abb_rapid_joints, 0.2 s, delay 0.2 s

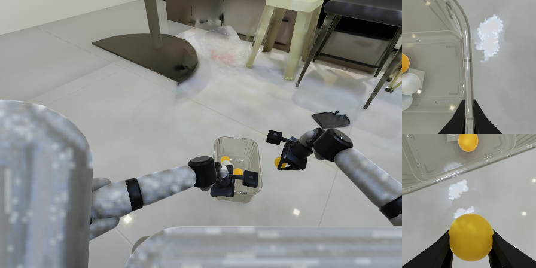R joints 3 46 -11 -122 -29 48 -74, 471 -227 166, 12 28 -95, 90 -43 -1, 33. L joints -20 30 -64 -107 -27 43 -49, 391 -38 118, 4 -35 -94, -98 15 -10, 7. Torso joints 18. Base. Camera 63 58 744, 69 0 -72, 0 -100 0
T_ROB_R: MoveAbsJ [3.2,46.1,-11.0,-122.5,-28.5,47.9,-74.1], vmax, fine, tool0;
T_ROB_R: g_MoveTo 33.3;
T_ROB_L: MoveAbsJ [-20.4,30.0,-64.2,-107.4,-27.0,43.4,-49.4], vmax, fine, tool0;
T_ROB_L: g_MoveTo 7.3;
Set_torso [17.5];
Set_base [0.0,0.0,0.0];

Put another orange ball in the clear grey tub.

T_ROB_R: MoveAbsJ [-7.9,38.5,-23.9,-115.6,-36.2,53.3,-76.3], vmax, fine, tool0;
T_ROB_R: g_MoveTo 28.8;
T_ROB_L: g_MoveTo 2.4;
